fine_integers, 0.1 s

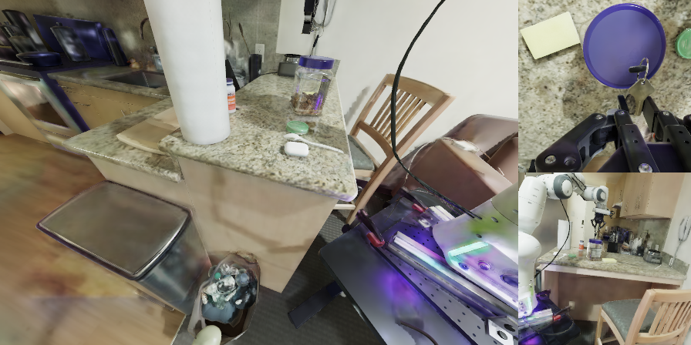R 623 126 245, -4 2 -100, -68 73 4, 23. Camera 97 571 239, 64 -38 -67, -47 -88 6
62283,12619,24482,11394,-29013,-551,2338

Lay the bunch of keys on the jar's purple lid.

60559,10609,22529,11443,-29122,-158,0
